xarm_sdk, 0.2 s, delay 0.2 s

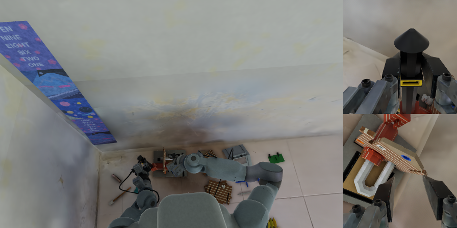R 377 30 212, 32 39 -86, 73 49 49, 36. L 381 201 250, 83 14 -54, 34 -89 29, 22. Camera 64 36 1572, 41 -3 -91, -8 -100 -1
right.set_servo_cartesian([377.5, 29.5, 211.6, 150.6, -7.5, 128.0])
right.set_gripper_position(298)
left.set_servo_cartesian([381.1, 201.2, 249.7, 151.7, -52.0, 43.9])
left.set_gripper_position(184)

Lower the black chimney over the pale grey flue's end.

right.set_servo_cartesian([376.9, 29.6, 211.4, 150.6, -7.5, 128.0])
right.set_gripper_position(303)
left.set_servo_cartesian([418.8, 165.9, 263.6, 157.3, -64.7, 28.5])
left.set_gripper_position(0)
